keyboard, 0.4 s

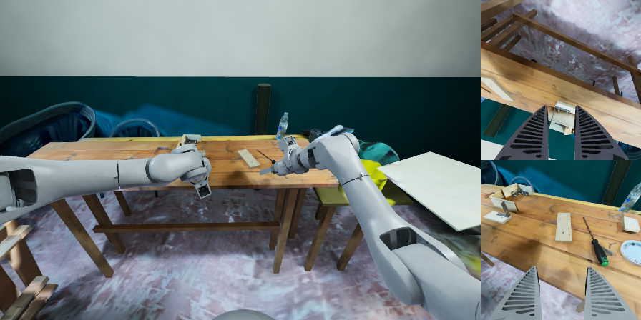R 139 511 694, -30 68 67, 91 -1 42, 89. L -165 500 649, -12 66 74, -92 22 -34, 49. Base. Camera 597, 0 55 83, 100 -1 0

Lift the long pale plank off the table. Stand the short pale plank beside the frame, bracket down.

R> a14 w6 q2 j1 L> d5 r6 w10 e5 j6
